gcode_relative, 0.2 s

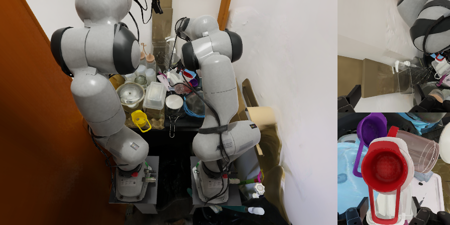R 641 -48 175, -23 38 -90, -78 48 40, 74. L 688 65 574, 53 -29 -80, -84 -8 -53, 89. Camera -309 -5 959, 60 3 -80, 2 -100 -2

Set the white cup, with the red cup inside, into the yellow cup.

T1 G91 G1 X0.0 Y-0.3 Z0.0 A0.0 B0.0 C0.0 S73.8
T2 G91 G1 X0.0 Y0.0 Z0.0 A0.0 B0.0 C0.0 S89.6
